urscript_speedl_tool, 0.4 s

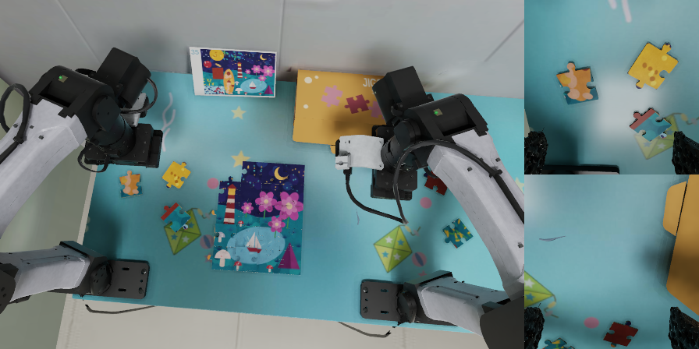R 217 725 208, -1 100 4, 8 -4 100, 80. L -234 725 231, -1 100 -1, 100 0 -5, 78. Camera 854, 0 96 27, 100 0 0

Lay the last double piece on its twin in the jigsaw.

speedl(in_tool([0.002, -0.002, 0.000, 0.01, 0.00, -0.01]), a=5) # right
rq_move(38) # right
speedl(in_tool([0.000, 0.000, 0.000, 0.00, 0.00, 0.00]), a=5) # left
rq_move(38) # left
